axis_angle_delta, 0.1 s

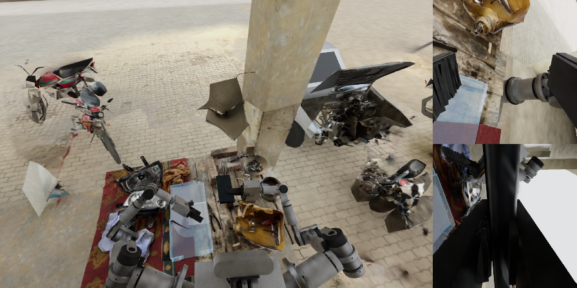R 377 -24 305, 4 100 -5, 2 5 100, 9. L 291 150 220, -33 -78 -54, -68 -20 71, 72. Camera -122 73 1206, 70 -4 -72, -7 -100 -1

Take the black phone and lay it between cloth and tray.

right position: 0.0 0.0 0.0; gripper: 0.0
left position: -0.2 -3.3 3.0; rotation: -0.63 0.71 0.31 13.0; gripper: 7.2
